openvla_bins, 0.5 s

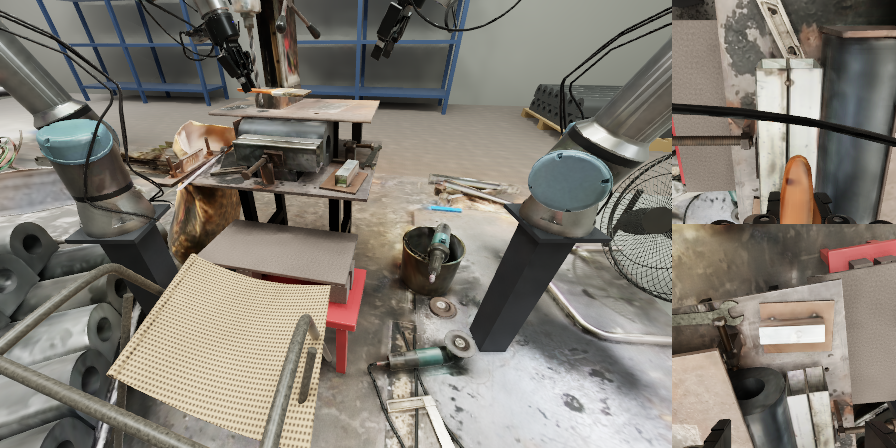R 107 -407 655, -39 66 65, -38 52 -76, 87. L -249 -393 765, 34 81 47, 22 -56 80, 24. Camera 379, 0 -82 -57

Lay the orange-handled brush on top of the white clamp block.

128 128 128 128 128 128 255 124 189 165 128 128 128 0
